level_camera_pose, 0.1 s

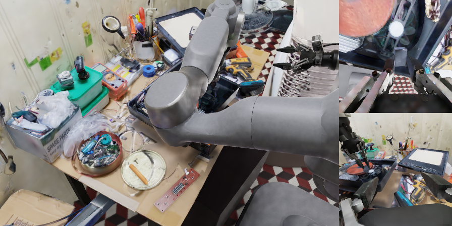R 386 611 819, -90 22 37, 37 -4 93, 88. L 161 675 747, 6 98 19, 30 -20 93, 24. Camera 833, 0 74 67, 100 0 0
R596653455410522537537496593088 L540669437506598519530480593024

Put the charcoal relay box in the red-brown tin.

R597653455410522537537496593088 L533668433505598520529479593000
